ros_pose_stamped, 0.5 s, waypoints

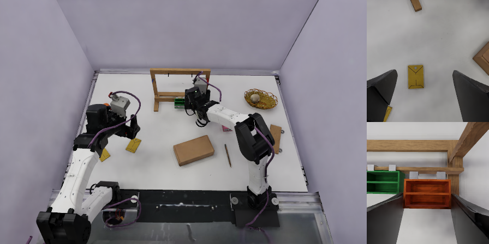R 470 -54 99, 81 1 -58, 0 -100 -2, 64. L 276 240 202, 72 -38 -58, -41 -91 9, 87. Camera -149 10 974, 50 0 -87, 1 -100 1
right_pose: {position: {x: 0.4704, y: -0.0541, z: 0.0988}, orientation: {x: -0.890, y: 0.007, z: -0.457, w: 0.009}}
right_gripper: {position: 0.0637}
left_pose: {position: {x: 0.2763, y: 0.2402, z: 0.2016}, orientation: {x: 0.872, y: -0.167, z: 0.441, w: 0.133}}
left_gripper: {position: 0.0866}

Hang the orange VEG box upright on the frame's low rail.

right_pose: {position: {x: 0.4818, y: -0.0572, z: 0.0902}, orientation: {x: -0.887, y: 0.007, z: -0.462, w: -0.002}}
right_gripper: {position: 0.0498}
left_pose: {position: {x: 0.2702, y: 0.2487, z: 0.2001}, orientation: {x: 0.869, y: -0.181, z: 0.449, w: 0.098}}
left_gripper: {position: 0.0875}
